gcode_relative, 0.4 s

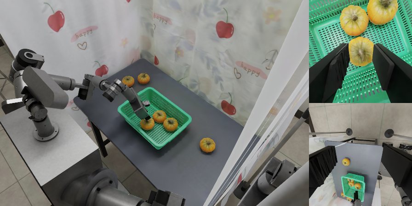R 283 -519 398, 28 0 -96, -96 -4 -28, 72. L 396 79 114, 36 -14 -92, -36 -93 0, 35. Camera -75 -477 1065, 45 47 -76, 72 -69 0

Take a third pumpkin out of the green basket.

T1 G91 G1 X0.0 Y0.0 Z0.0 A0.0 B0.0 C0.0 S71.8
T2 G91 G1 X-1.4 Y0.3 Z-20.3 A0.3 B0.4 C4.4 S34.4
